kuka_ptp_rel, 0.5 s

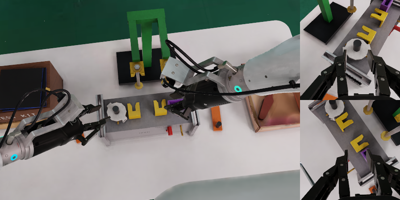R joints 112 -63 -69 68 -90 -78 68, 505 -50 258, 19 41 -89, 88 -48 -3, 33. L joints -84 32 68 -77 65 43 -30, 504 142 206, 44 -62 -65, -82 -58 0, 39. Camera 253 27 980, 34 -3 -94, -8 -100 0

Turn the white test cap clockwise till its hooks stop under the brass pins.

R: PTP_REL {A1 1.82, A2 1.76, A3 -0.71, A4 1.84, A5 -0.31, A6 -1.94, A7 0.92}
R: GRIP(34.3)
L: PTP_REL {A1 0.06, A2 0.73, A3 0.02, A4 0.61, A5 0.14, A6 -0.14, A7 0.05}
L: GRIP(37.9)
